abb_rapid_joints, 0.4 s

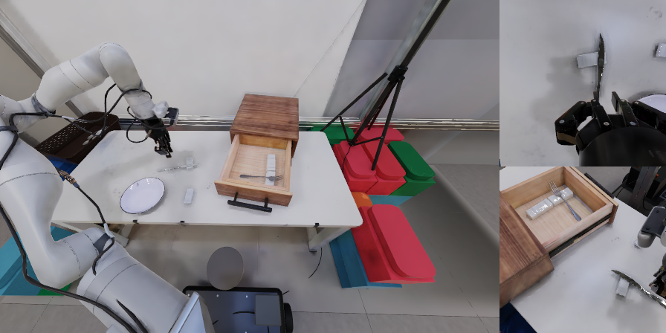R joints 61 35 148 -93 116 103 155, 401 318 120, -1 0 -100, -83 -56 0, 30. Camera 101 -252 649, 57 28 -77, 43 -90 -1
MoveAbsJ [60.5,35.0,148.4,-92.8,116.5,102.8,155.2], vmax, fine, tool0;
g_MoveTo 30.4;

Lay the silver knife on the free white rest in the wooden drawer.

MoveAbsJ [59.0,32.3,144.5,-98.2,113.8,96.8,153.5], vmax, fine, tool0;
g_MoveTo 32.0;
